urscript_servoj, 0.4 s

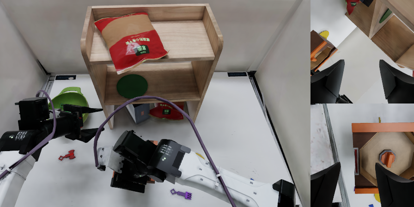R joints 63 100 95 -55 -11 -18, 161 71 186, 5 52 -85, 99 -10 0, 61. L joints 2 71 64 -39 37 -89, 321 189 261, 59 -58 -57, 70 2 71, 62. Camera 0 11 831, 56 -2 -83, -1 -100 2
servoj([1.1081, 1.7421, 1.6619, -0.9643, -0.1894, -0.3076]) # right
rq_move(79) # right
servoj([0.0427, 1.2380, 1.1163, -0.6722, 0.6539, -1.5495]) # left
rq_move(78) # left

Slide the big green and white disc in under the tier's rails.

servoj([1.0804, 1.6831, 1.7333, -1.0726, -0.1905, -0.2662]) # right
rq_move(78) # right
rq_move(76) # left
